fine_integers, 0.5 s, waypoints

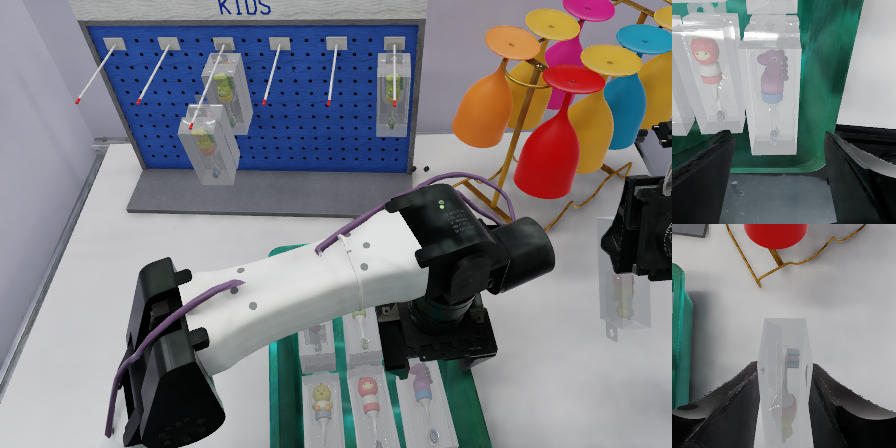R 258 -298 275, 85 7 -53, 8 -100 -1, 30. L 168 -84 158, 24 1 -97, 14 -99 2, 68. Camera -122 -4 751, 65 5 -76, 2 -100 -4
25757,-29830,27543,-27055,-1087,-15022,2975,16752,-8353,15782,31040,2270,3751,6755

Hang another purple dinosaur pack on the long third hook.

25757,-29830,27543,-27055,-1087,-15023,1594,16526,-7799,15182,31408,2229,3698,6744
